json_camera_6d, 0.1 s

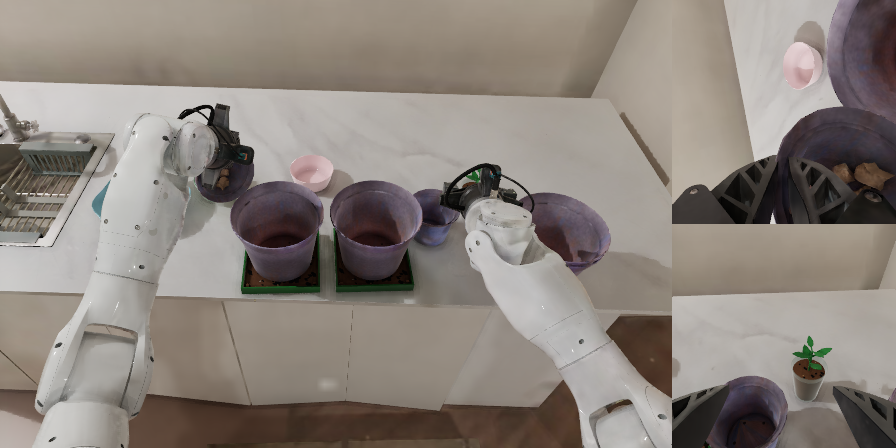R 273 -74 937, 11 -38 92, 99 10 -7, 69. L -197 -147 907, 17 -14 98, -22 96 17, 5. Camera 877, 2 -67 -74
{"right": {"position": [0.273, -0.074, 0.937], "rotation": [0.067, -0.917, -0.392, 0.992, 0.104, -0.073], "gripper": 0.069}, "left": {"position": [-0.197, -0.147, 0.907], "rotation": [0.959, 0.247, -0.135, -0.223, 0.959, 0.175], "gripper": 0.005}}

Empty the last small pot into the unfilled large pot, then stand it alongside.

{"right": {"position": [0.273, -0.074, 0.937], "rotation": [0.067, -0.917, -0.394, 0.992, 0.104, -0.073], "gripper": 0.070}, "left": {"position": [-0.160, -0.153, 0.915], "rotation": [0.942, 0.309, -0.132, -0.280, 0.939, 0.201], "gripper": 0.000}}
